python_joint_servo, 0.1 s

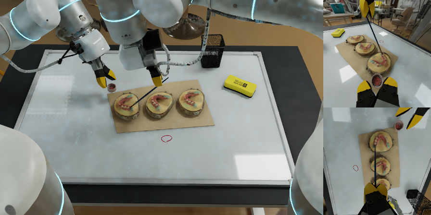R joints -103 28 8 91 -90 -5 62, 727 15 156, 1 -20 -98, 100 2 0, 3. L joints 89 48 25 66 44 3 33, 807 182 74, -42 -49 -77, -76 65 0, 30. Camera 62 29 838, 64 -2 -77, -3 -100 0
right.servo_j([-1.806, 0.486, 0.139, 1.591, -1.572, -0.096, 1.076])
right.gripper.move(0.003)
left.servo_j([1.559, 0.837, 0.444, 1.159, 0.766, 0.059, 0.569])
left.gripper.move(0.030)

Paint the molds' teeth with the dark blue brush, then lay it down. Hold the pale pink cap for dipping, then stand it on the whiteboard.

right.servo_j([-1.809, 0.459, 0.139, 1.565, -1.571, -0.095, 1.096])
right.gripper.move(0.000)
left.gripper.move(0.000)
